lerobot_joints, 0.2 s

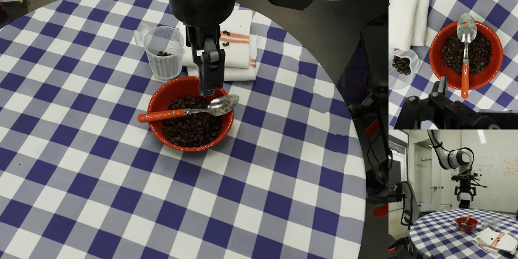R joints -4 13 3 -125 -2 138 -16, 562 -15 192, 1 0 -100, -29 96 -1, 84. Camera 543 278 564, 4 -46 -89, -100 -8 0
{"j1.pos": -4.5, "j2.pos": 12.7, "j3.pos": 3.0, "j4.pos": -124.6, "j5.pos": -2.0, "j6.pos": 138.1, "j7.pos": -15.7, "grip.pos": 100}

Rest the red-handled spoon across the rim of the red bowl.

{"done": true}
